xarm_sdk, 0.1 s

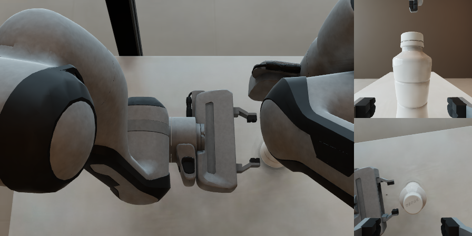R 410 -191 259, 1 0 -100, -14 -99 -1, 63. L 408 -130 94, 1 -100 -1, -100 -1 0, 77. Camera 143 14 915, 35 0 -94, 0 -100 0
right.set_servo_cartesian([410.2, -191.3, 258.5, -179.7, -0.7, -7.9])
right.set_gripper_position(681)
left.set_servo_cartesian([408.3, -129.9, 94.5, -168.7, -89.4, -100.8])
left.set_gripper_position(838)

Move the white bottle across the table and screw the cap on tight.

right.set_servo_cartesian([410.0, -191.2, 263.9, -179.9, -0.6, -7.8])
right.set_gripper_position(680)
left.set_servo_cartesian([408.2, -117.6, 109.5, -180.6, -89.5, -89.1])
left.set_gripper_position(845)
